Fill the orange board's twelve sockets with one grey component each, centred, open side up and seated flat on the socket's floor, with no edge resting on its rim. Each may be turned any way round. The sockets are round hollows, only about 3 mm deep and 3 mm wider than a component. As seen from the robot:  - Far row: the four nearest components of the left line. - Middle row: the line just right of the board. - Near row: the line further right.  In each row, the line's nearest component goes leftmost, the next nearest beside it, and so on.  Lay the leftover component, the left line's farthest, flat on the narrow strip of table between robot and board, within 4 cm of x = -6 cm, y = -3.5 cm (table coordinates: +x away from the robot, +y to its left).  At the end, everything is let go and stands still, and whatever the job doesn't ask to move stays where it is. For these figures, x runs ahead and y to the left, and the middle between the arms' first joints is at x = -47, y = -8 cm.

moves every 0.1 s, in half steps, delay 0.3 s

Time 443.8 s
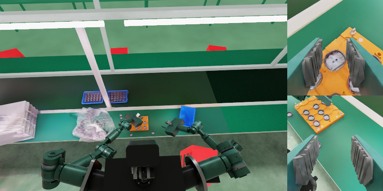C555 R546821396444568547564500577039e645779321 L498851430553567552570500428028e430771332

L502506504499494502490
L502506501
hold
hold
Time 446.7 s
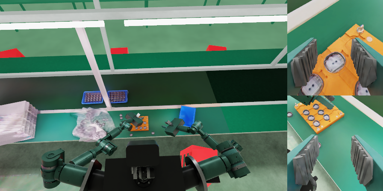C555 R546821396444568547564500577039e645779321 L497854433550567555574500433040e432768336

L543472435500518497500
L556484414498526496500
L562492407499536494500
L563498405499536494500e477516484
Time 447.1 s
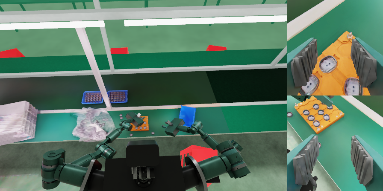C555 R546821396444568547564500577039e645779321 L502848426554567552569500428040e430773330

L565500406499536494500e479510494
L559508414501532496500
L555510426499526494500
L542514449500516497500
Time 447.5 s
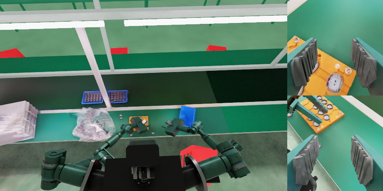C555 R546821396444568547564500577039e645779321 L517847405569564534546498411040e429776323

L532518469498506499500
L520516487
L510514497500496500500e501494508
L506508502e497498508
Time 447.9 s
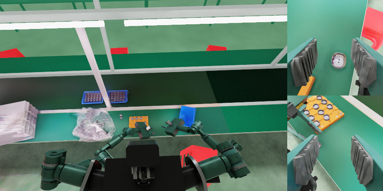C555 R546821396444568547564500577039e645779321 L525851394573563525534497406040e430776323

L503508500502498501500
hold
hold
hold
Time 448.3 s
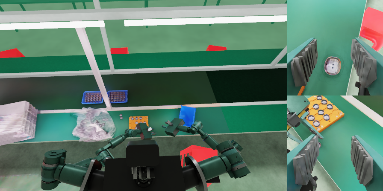C555 R546821396444568547564500577039e645779321 L527853393573563527537497407040e432774324

hold
L500508500
L500516503
L500518503
L502512501
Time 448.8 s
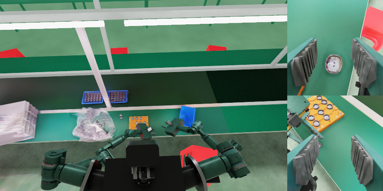C555 R546821396444568547564500577039e645779321 L527854393573563527536498407040e432773325

L500512500
L502508501
hold
hold
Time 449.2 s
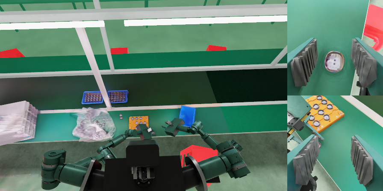C555 R546821396444568547564500577039e645779321 L527857394573563527536498407040e435771327

hold
hold
hold
L500502500
